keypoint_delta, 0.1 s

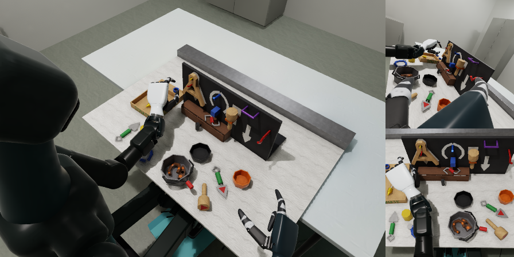R 185 684 310, -33 6 94, 87 -36 32, 95, tips -2 28 199, 4 137 199, -12 80 139, -35 88 135, -57 99 133. L -74 779 871, 60 37 71, -23 -77 59, 34, tips -16 79 183, -7 166 173, 5 111 123, 28 117 119, 51 127 115. Camera 942, 0 77 63, 100 0 0

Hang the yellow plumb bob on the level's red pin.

R500500500496502499504498501t500500500 L492494511479526507475536491i500500500
